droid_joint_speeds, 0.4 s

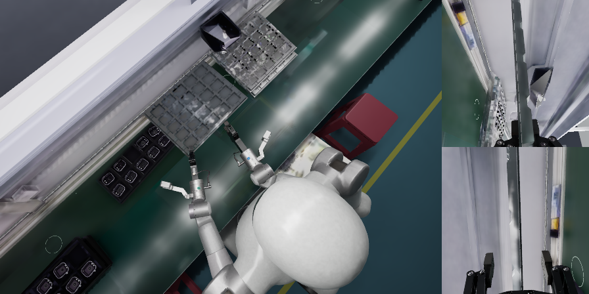R joints -33 8 -23 -110 94 -37 15, 382 -187 161, 98 -21 -1, -1 -1 -100, 52. L joints 16 9 22 -100 -91 14 -8, 424 -6 160, 80 -60 0, 0 0 100, 12. Camera 169 75 1142, 17 -18 -97, -72 -69 0

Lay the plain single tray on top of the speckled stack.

[0.15, 0.01, 0.05, 0.07, 0.05, 0.07, -0.06, 0.28, 0.00, 0.00, 0.00, 0.00, 0.00, 0.00, 0.00, 0.99]
